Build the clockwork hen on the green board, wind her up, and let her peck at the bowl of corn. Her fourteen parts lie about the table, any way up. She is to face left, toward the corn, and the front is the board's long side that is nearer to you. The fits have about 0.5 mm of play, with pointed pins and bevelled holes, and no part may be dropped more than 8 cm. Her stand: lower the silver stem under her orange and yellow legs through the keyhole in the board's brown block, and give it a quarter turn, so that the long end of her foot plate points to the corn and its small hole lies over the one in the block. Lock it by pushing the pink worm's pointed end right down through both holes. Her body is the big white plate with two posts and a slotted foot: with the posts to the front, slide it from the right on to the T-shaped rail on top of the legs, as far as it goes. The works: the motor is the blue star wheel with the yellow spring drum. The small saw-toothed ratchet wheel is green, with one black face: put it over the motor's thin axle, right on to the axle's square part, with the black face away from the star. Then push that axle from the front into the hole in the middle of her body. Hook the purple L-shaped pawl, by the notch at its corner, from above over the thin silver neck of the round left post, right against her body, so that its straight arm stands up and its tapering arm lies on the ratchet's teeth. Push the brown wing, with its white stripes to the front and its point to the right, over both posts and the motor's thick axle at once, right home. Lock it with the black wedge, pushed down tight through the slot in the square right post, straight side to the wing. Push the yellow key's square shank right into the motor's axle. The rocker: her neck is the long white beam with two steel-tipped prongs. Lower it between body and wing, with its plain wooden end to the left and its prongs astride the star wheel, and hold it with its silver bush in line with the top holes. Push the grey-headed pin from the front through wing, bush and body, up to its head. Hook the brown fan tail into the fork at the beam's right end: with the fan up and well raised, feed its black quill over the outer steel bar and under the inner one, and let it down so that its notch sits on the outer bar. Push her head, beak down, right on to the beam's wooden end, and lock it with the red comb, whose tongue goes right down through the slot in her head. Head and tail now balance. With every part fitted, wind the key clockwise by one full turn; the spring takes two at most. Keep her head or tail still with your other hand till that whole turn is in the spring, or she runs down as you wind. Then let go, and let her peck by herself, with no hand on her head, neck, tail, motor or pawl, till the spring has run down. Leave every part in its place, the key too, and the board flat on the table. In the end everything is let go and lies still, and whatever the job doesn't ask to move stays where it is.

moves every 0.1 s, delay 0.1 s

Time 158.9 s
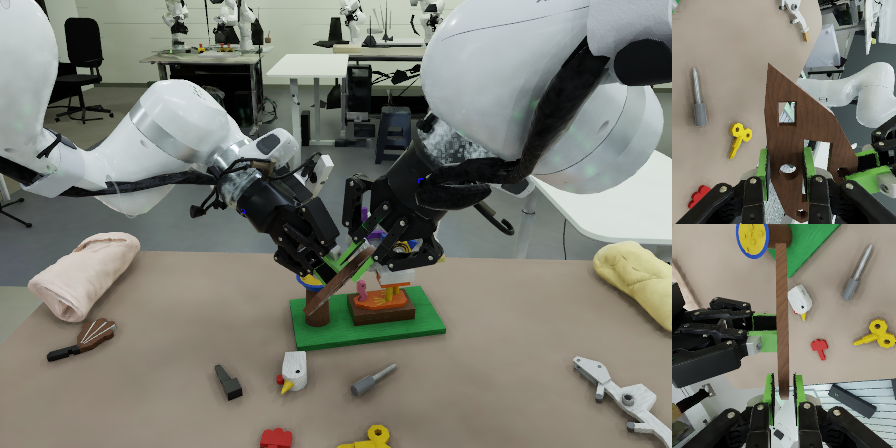C527 R504576370448583519571554455019e596505255 L503587379571554455537417459031e412507308

R493511503
R496506502
R499502501
R500499499500500500481
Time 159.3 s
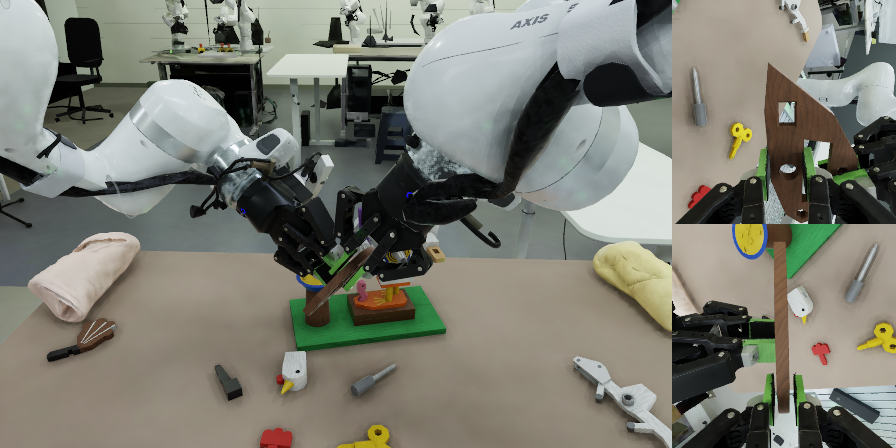C527 R502580371448583519571554455019e596505258 L503587379571554455537417459031e412507308

R500499499500500500481
R500500499500500500483
R500500500500500500490
R500500500500500500490
